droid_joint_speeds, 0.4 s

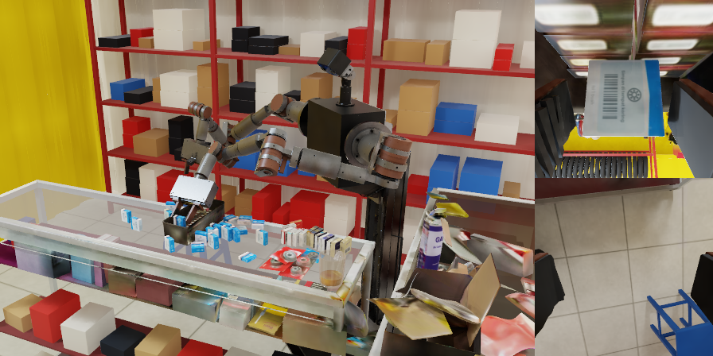R joints -62 44 97 -118 56 126 -8, 460 -446 14, 25 2 -97, 62 -77 14, 72. L joints -15 103 39 -55 -83 88 58, 624 138 75, 56 53 -64, -69 72 -1, 51. Camera 896 1742 801, -32 -88 -34, -94 34 0

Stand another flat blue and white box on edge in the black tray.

[0.00, 0.00, 0.00, 0.00, 0.00, 0.00, 0.00, 0.00, -0.07, -0.02, -0.04, -0.02, -0.02, 0.04, 0.04, 0.32]
